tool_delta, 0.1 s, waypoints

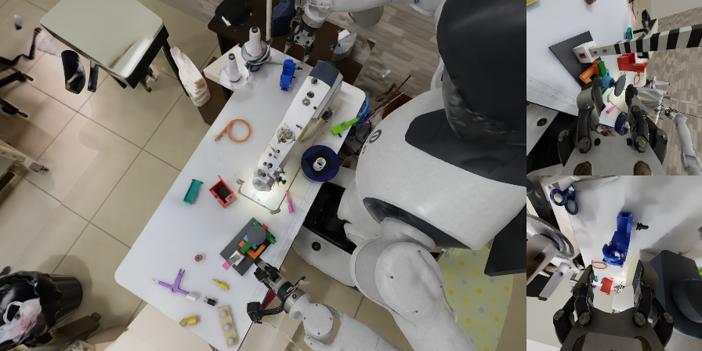R 121 856 700, -31 93 -19, 93 26 -26, 72. L -13 866 -86, -65 51 56, -18 -82 54, 37. Camera 1017, 0 97 24, 100 0 0

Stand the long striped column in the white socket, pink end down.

R499500500501500500501 L511505498498497483501
